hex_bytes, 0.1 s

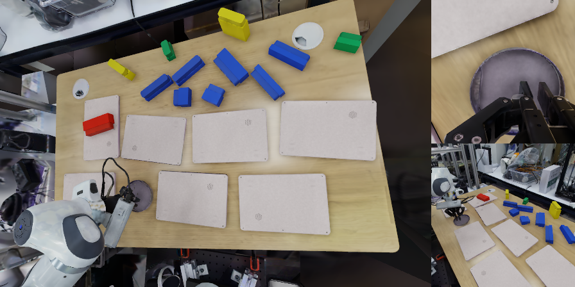R -497 662 -128, 3 100 -2, -42 0 -91, 15. Camera 700, -28 95 11, 96 28 0

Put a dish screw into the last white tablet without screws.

7FB7FF814800800800D0B
